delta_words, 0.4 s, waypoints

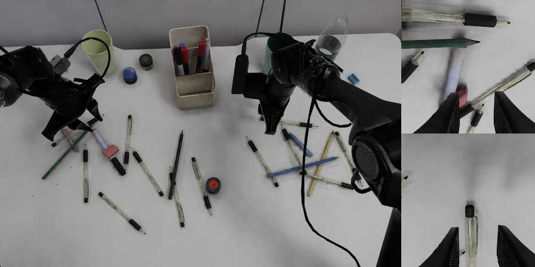R 154 780 390, -3 100 9, 15 -8 99, 25. L -240 760 349, 27 96 -4, 62 -14 77, 25. Camera 838, 0 92 39, 100 0 0

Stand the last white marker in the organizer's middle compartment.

R right 0 open 1 L left 5 down 17 near 2 tipaway 1 cw 14 tipleft 8 close 1
